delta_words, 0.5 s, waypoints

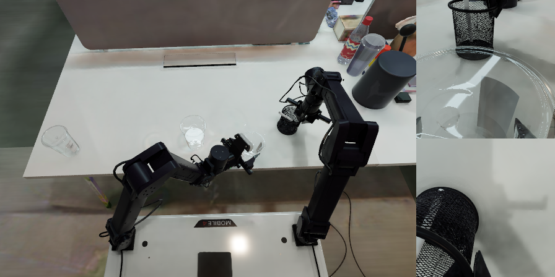R 348 784 515, 5 100 7, 79 0 -61, 6. L 143 805 409, 79 25 55, 57 0 -82, 73. Camera 866, -2 87 49, 100 2 0

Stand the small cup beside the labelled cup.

R right 0 tipaway 0 close 6 L left 3 up 12 near 1 tipnear 1 tipleft 2 close 21
